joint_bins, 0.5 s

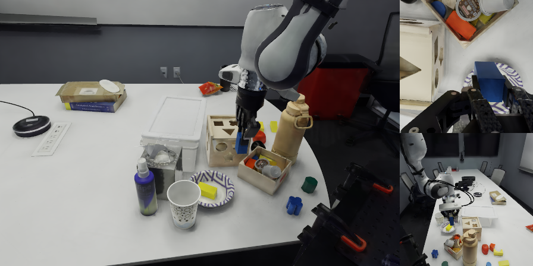R joints -4 20 5 -142 -7 163 -49, 477 18 190, 2 0 -100, -82 58 -2, 30. Camera 166 518 592, 58 -59 -56, -70 -71 3

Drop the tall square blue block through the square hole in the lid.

116 166 125 212 131 83 118 0
